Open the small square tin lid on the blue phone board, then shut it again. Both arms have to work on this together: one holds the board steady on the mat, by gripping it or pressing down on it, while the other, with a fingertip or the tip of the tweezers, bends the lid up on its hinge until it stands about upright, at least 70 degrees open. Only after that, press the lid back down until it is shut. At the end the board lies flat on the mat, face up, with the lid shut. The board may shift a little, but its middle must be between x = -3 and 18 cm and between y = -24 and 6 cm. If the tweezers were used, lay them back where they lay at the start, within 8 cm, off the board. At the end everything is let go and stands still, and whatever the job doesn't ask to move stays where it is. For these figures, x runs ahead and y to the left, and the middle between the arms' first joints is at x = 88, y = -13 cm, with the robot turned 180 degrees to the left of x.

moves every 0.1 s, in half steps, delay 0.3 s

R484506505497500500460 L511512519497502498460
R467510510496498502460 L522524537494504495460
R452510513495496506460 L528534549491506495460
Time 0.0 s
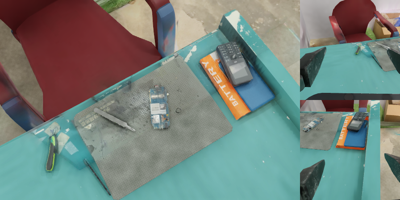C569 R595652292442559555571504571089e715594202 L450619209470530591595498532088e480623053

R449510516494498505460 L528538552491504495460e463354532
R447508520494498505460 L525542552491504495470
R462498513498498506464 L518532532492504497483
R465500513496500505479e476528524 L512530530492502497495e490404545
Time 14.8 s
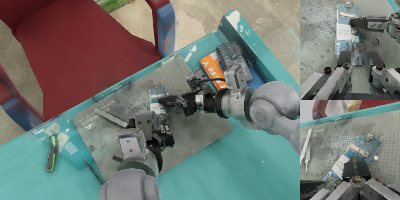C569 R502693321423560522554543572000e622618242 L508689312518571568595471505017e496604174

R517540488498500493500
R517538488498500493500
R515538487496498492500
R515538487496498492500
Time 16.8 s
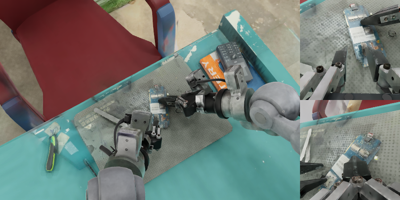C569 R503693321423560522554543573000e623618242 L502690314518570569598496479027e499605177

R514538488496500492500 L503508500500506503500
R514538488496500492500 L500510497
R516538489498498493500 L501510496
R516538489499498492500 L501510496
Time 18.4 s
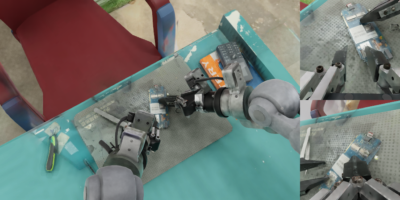C569 R503692321425563520555543572000e622617242 L502691314518570569596504471027e500605177

R521456496500500500540 L497448485503500500534e462464471
R525452491500500500539 L499448479501500498534e458464465
R531454489500500500540 L504448472500500497540
R534456486500498500540 L505446474500502500534
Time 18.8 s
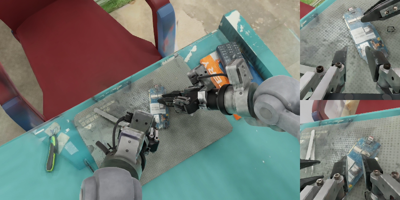C569 R505686320425563520555542572033e627613244 L499684311516570569596506472037e495600173

R530464488500498500527e542462505 L504458475501502498523
R525470491500500500514e533464503 L502468478501502498511
R516488495501500498505 L504482488
R508498499 L504490498
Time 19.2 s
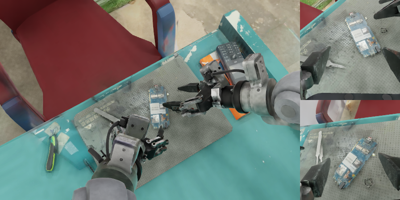C569 R511677318425563520555543572084e636607245 L498675306517570569596505472085e489593168

R504504498 L506496499
R503504500 L504496501
R503504500 L502496501
L502496501
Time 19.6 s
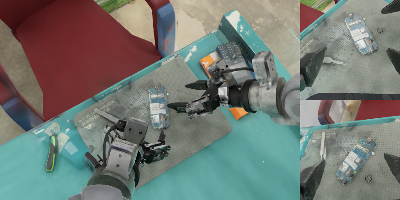C569 R513675318425563520555542572088e639604245 L499674304518570569596504471087e487591165

hold
hold
hold
hold
hold
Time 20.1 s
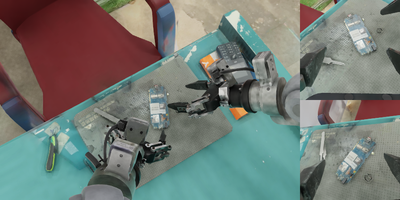C569 R513676318425563521555542572088e639604245 L499673304518570569596504471087e487590165

hold
hold
hold
hold
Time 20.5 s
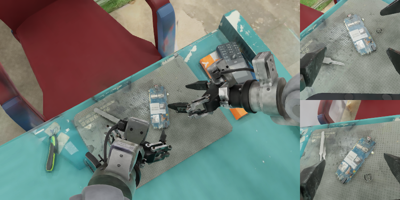C569 R513676318425563520555542572088e639604245 L499673304518570569596504471087e487590165

hold
hold
hold
hold
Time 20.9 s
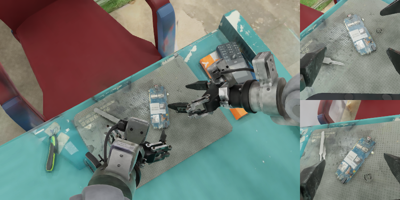C569 R513676318425563520555542572088e639604245 L499673304518570569596504471087e487590165

hold
hold
hold
